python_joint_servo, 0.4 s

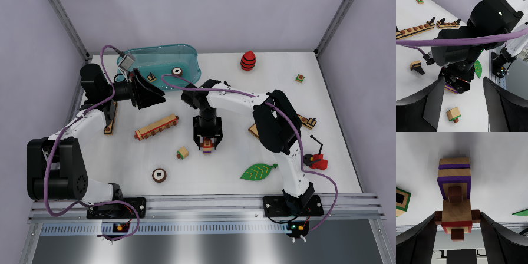R joints 46 124 96 -68 -6 46, 219 -15 50, -15 0 -99, 0 -100 0, 54. L joints 0 81 45 33 79 -28, 303 136 257, 20 -98 -1, -84 -17 51, 52. Camera -165 17 872, 48 0 -88, -1 -100 -1
right.servo_j([0.796, 2.163, 1.681, -1.195, -0.104, 0.804])
right.gripper.move(0.054)
left.servo_j([-0.003, 1.412, 0.787, 0.581, 1.375, -0.491])
left.gripper.move(0.052)

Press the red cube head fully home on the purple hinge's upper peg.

right.servo_j([0.797, 2.165, 1.680, -1.198, -0.096, 0.809])
right.gripper.move(0.074)
